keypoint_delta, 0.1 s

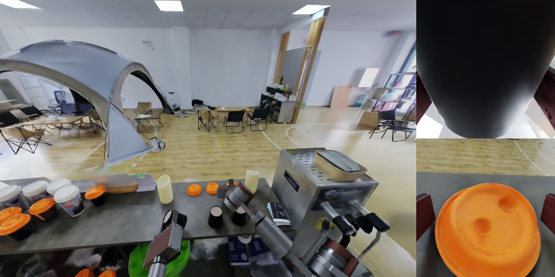R 149 650 655, 18 50 85, 98 -17 -11, 84. L -166 586 400, -4 7 100, -68 73 -8, 65. Base. Camera 678, 0 44 90, 100 0 0

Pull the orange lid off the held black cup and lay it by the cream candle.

R500497498 L500500500495486501507513499 B500500500
